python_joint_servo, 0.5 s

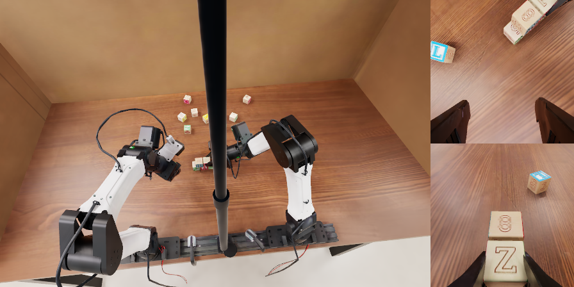R joints 22 118 52 13 -59 -49, 314 30 49, -3 91 -41, 100 3 0, 29. L joints -12 70 47 -46 11 27, 255 164 131, 32 -28 -91, -66 -75 0, 59. Camera -166 21 901, 55 -3 -83, -10 -100 -3
right.servo_j([0.376, 2.060, 0.901, 0.223, -1.029, -0.861])
right.gripper.move(0.029)
left.servo_j([-0.209, 1.224, 0.828, -0.801, 0.197, 0.465])
left.gripper.move(0.059)

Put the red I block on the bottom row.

right.servo_j([0.376, 2.059, 0.907, 0.213, -1.019, -0.864])
right.gripper.move(0.059)
